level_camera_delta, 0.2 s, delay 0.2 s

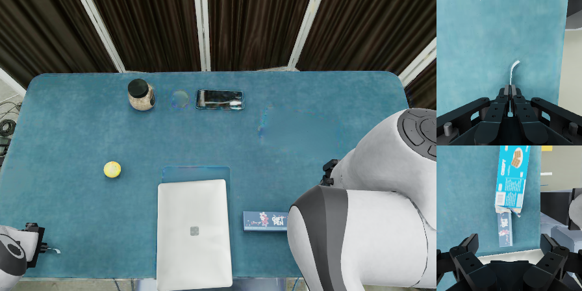R 208 577 103, 1 100 -4, -6 -4 -100, 85. L -519 847 40, 0 100 2, -4 2 -100, 2. Camera 876, -1 92 39, 100 2 0

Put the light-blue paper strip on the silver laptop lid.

L501469503498500501499
